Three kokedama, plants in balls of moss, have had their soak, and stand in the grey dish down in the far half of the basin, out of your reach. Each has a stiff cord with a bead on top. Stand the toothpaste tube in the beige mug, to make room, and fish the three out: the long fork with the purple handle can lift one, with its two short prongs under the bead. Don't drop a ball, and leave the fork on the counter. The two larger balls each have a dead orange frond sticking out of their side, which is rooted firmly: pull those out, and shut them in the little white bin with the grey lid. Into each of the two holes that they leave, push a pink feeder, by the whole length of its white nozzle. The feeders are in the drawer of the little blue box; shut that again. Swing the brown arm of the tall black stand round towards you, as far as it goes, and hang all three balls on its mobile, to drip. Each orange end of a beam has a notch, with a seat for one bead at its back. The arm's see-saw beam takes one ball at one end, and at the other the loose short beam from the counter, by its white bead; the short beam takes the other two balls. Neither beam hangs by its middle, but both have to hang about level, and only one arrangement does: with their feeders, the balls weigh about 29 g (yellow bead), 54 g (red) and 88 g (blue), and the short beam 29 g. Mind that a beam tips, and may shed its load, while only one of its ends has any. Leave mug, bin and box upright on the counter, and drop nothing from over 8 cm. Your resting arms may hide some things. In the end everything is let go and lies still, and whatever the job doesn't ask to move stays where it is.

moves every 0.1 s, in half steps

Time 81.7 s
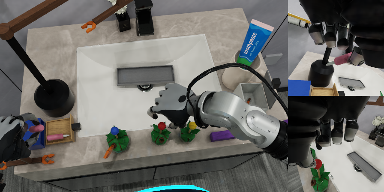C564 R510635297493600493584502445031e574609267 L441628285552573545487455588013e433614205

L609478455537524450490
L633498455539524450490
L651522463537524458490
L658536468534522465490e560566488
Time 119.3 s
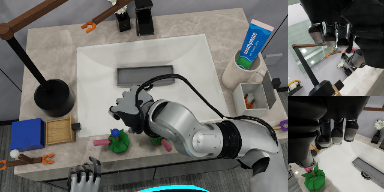C564 R491631295487599494571505430031e554614276 L460656275488543589549425543023e441629208

R625476539492532519500 L459504512417498467500
R632472544492534519500 L459490524416490471500
R630468542494532519500 L461484530416484473500
R632470542494532519500 L466480541418476476500
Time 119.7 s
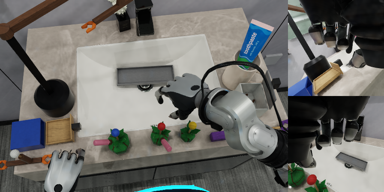C564 R515628303475597493552507415031e572615266 L452655279492582556538450578023e429609215

R634472544494532519500 L471480547420468478500
R634474544492532517500 L478482560424460478500
R636474544492532517500 L481486566426454478500
R640480543492532515500 L489502569432448479500
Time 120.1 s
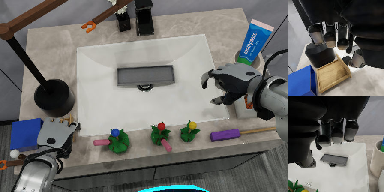C564 R539625311466594495533507406031e582613256 L449650291497599516513484598023e428606227

R643486541492530515500 L489522563431444485500
R645494539493530511500 L487534549443450490500
R647498537493530511500 L482530540458456496500
R647506533493528507500 L478518520478470500500
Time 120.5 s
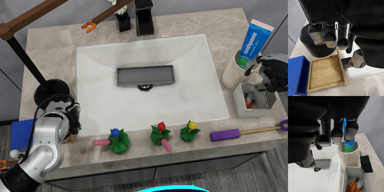C564 R564624318460592499514505401031e584609254 L451654299504599485488516598023e433617244

R644512529493526507500 L484502514492484501500
R619518520491520505500 L485492509502492502500
R598526508490516503500 L491486513504496500500
R559526496490510499500 L495484514506498501500
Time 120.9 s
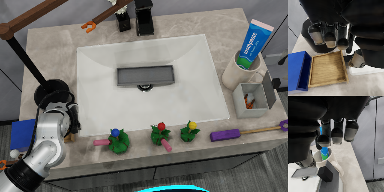C564 R582624324456590504502505400031e581603261 L450656299504598481484519597023e434618246

R531528487488504497500 L495484514506498501500
R513520487492500497500 L497486512
R507508493 L497490508
R505508492 L497494506
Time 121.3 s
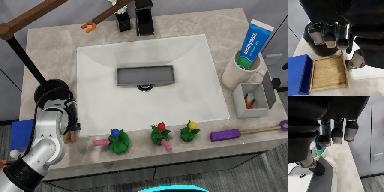C564 R585626323457590501501501400031e580600263 L449654300504598483483517597023e434617246

R502502496
hold
hold
hold
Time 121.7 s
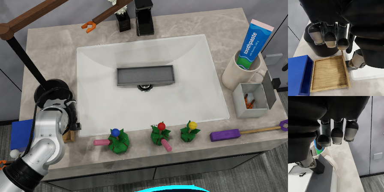C564 R585627323457590500501501400031e580600263 L449654300504599483483517597023e434617246

hold
hold
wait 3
R490518499 L500522496
R480536498 L501544490
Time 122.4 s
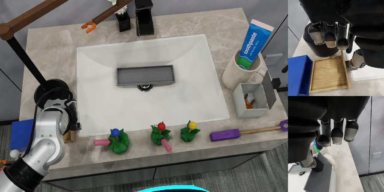C564 R585630321458591499501499400031e580602262 L449656300504599484483517597023e434618246

R474534501 L481542486
R471520509506498505500 L463526486
R481510508506500505500 L443508486
R489510505 L431504483
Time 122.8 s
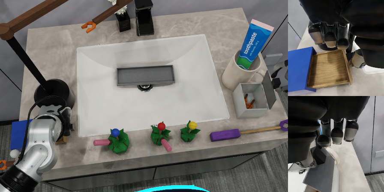C564 R581634322457590499502500400031e582607258 L442660298502599484483516597023e433618241

R496504504 L425504482
L425504482
L447502489
L467502491
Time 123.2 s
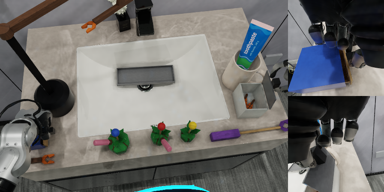C564 R581634322457590500502501400032e582608258 L431660296502599484483516597023e430614237

R500502500500502502474 L483502492
R502502500500502502474 L481502492
R502500500500500500488 L485502492
R500500500500500500495 L491502493
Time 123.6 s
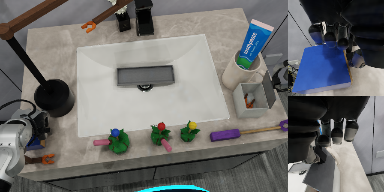C564 R581634322456590501501501400015e582608257 L429660296503599485485516598023e430613236

R494502499499500490495 L499480494
R488500499500500480495 L505456494
R478502500499500466490 L505436488501498490500
R472504499501502456490 L508430483504504482500
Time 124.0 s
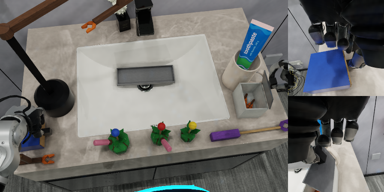C564 R578635322468595501501501400015e584609255 L428652295504599485484515597023e429608234

R466508499502502442490 L496420461508512465506
R464512498503502434490 L493412449511520449506
R464518500503502428490 L481406446518524440507
R468524499504502424490 L480400458529528435506
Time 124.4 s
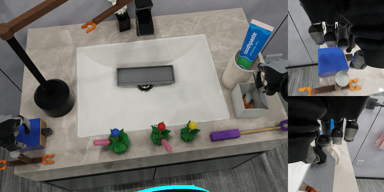C564 R571637322505600502503502400015e583610254 L424642284527595484498517599029e428598227

R470530499504504422490 L471424465532524445507
R472534499504504422490 L459452464528520459505
R480538500504504424490 L455494465516514478500
R486540501504502424490 L455518467509510487500
